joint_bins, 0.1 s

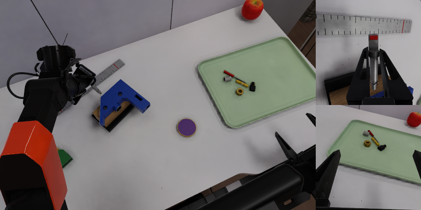R joints 0 1 -1 1 5 -11, 128 -318 120, 100 7 -5, 8 -98 18, 94. L joints -19 129 -111 35 -5 -49, 503 146 76, 50 -27 -82, 36 -80 48, 14. Camera 91 90 687, 38 -17 -91, -40 -92 0

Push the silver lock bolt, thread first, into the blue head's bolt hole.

128 128 128 128 128 128 255 128 127 130 127 128 128 0
